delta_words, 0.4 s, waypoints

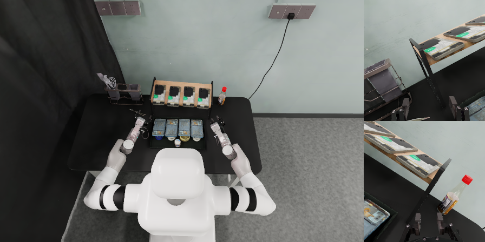R 230 1156 733, -22 12 97, 84 -48 26, 29. L -228 1156 764, 29 10 95, 89 32 -31, 70. Camera 1263, 1 85 53, 100 -1 0

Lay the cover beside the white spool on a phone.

R left 47 up 8 near 70 cw 2 tipright 25 close 8
